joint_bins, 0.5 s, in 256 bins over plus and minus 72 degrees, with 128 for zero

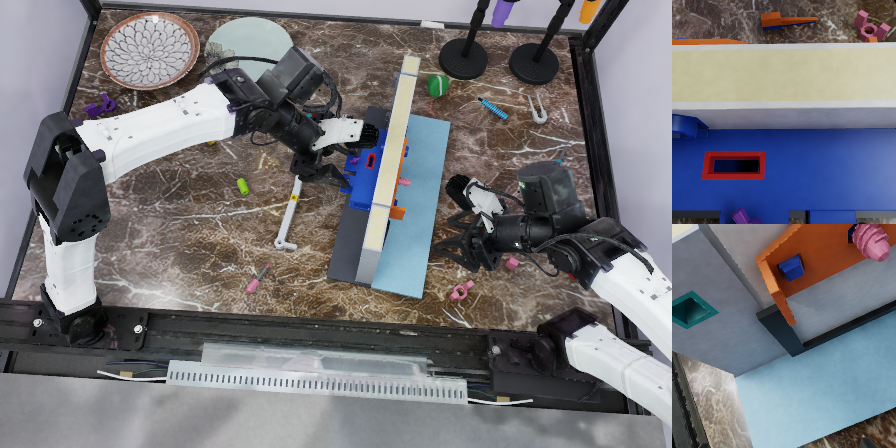R joints 33 50 34 -35 -32 -13, 162 -204 151, 20 73 -66, 84 -47 -27, 61. L joints -48 116 99 -41 32 40, 268 -32 164, -10 -70 -71, -99 15 0, 59. Camera -156 -26 926, 39 1 -92, 6 -100 2

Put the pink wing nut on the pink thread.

143 141 146 98 151 140 170 128 128 128 128 128 128 129
